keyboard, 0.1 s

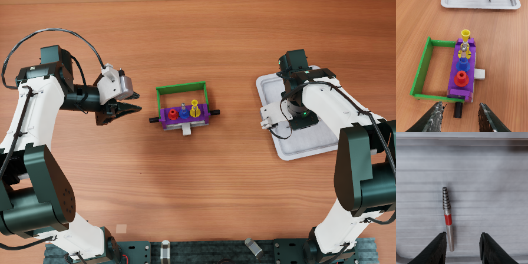R 259 852 337, 24 96 11, -23 -5 97, 26. L -161 728 325, 79 58 17, 21 1 -98, 27. Camera 892, -2 95 33, 100 2 0

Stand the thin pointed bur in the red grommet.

R> d1 f2 L> x1
